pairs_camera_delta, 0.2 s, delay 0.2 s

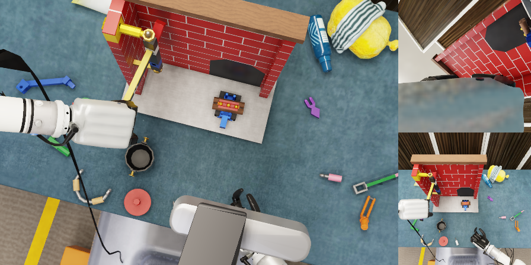R 107 141 1241, 9 -95 -31, -56 -31 77, 22, tips -13 78 128, -11 123 133, -17 90 80, -35 89 75, -54 94 72. L -160 -5 1025, 0 18 98, 98 19 -3, 23, tips 20 72 129, 23 119 134, 24 86 78, 40 87 71, 58 93 65. Camera 1360, 0 -18 -98

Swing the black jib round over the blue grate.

R: grip=+5 thumb thumb_x=+0 thumb_y=+1 thumb_z=+0 index index_x=+0 index_y=-1 index_z=+0 middle middle_x=+0 middle_y=+0 middle_z=+0 little little_x=+0 little_y=+0 little_z=+0 | L: position x=+42 y=+13 z=-2 rotation rx=+0.9 ry=-1.2 rz=-6.2 grip=+6 thumb thumb_x=+0 thumb_y=+0 thumb_z=+0 index index_x=+0 index_y=+0 index_z=+0 ring ring_x=+0 ring_y=+0 ring_z=+0
